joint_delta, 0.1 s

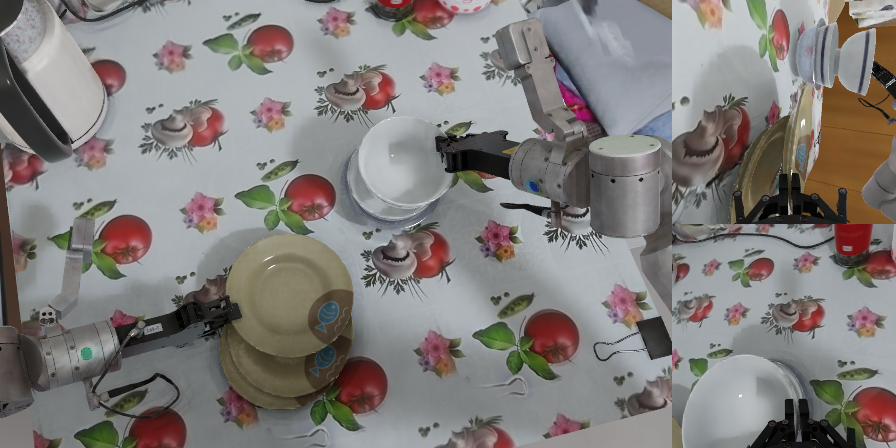R joints 5 30 -14 -110 64 56 -21, 475 -173 120, 64 36 -68, 22 -93 -28, 5. L joints -10 52 34 -86 -106 58 -18, 347 127 66, 12 -92 -38, 5 -38 92, 3. Camera 133 52 878, 34 -9 -94, -24 -97 0

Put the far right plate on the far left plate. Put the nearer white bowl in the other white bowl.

R520520455520521457488495 L480526555499511477458497
